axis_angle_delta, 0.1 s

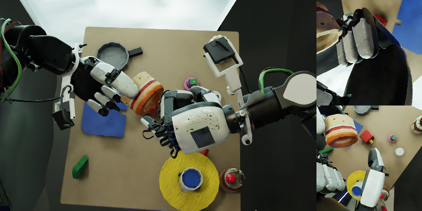R 385 -21 228, 18 27 -95, 60 -79 -11, 89, tips 38 131 68, 43 14 76, 22 75 5, 35 74 -9, 46 75 -28. L 410 47 187, 4 -98 19, 14 -18 -97, 77, tips 34 -125 75, 37 -22 79, 22 -73 14, 36 -74 -2, 50 -73 -16. Camera 174 10 870, 31 -1 -95, 5 -100 3

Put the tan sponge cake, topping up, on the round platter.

right position: -2.5 -0.9 1.7; rotation: -0.12 -0.70 0.71 13.8; gripper: 9.4; thumb: 0.0 0.0 0.0
left position: -2.5 -2.3 2.0; rotation: -0.58 0.81 -0.07 11.7; gripper: 3.2; thumb: 0.0 0.0 0.0; index: 0.0 0.0 0.0
